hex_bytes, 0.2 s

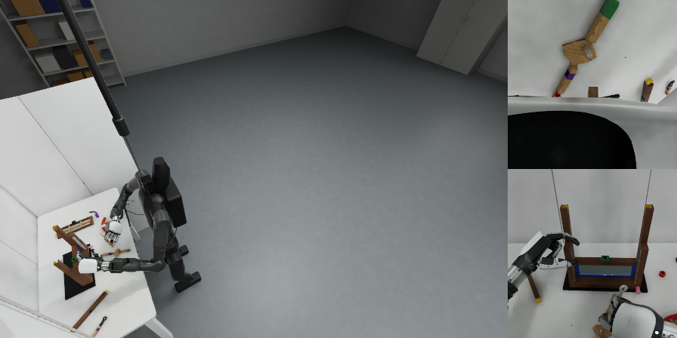R -985 1590 824, -18 76 -62, 67 -37 -64, 11, tips -57 137 170, -52 171 165, -41 122 106, -58 127 97, -85 124 93. L -1014 1428 692, -59 28 76, -77 -48 -42, 43, tips -5 120 187, -5 184 181, 5 124 115, 24 130 113, 45 130 116. Camera 1692, 0 72 70, 100 0 0

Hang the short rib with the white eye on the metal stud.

7688457D57EA6E56BCFFF80080080080080080080080080080080080080080080075D7CF8E296472D7F18C2800800800800800800800800800800800800800800800
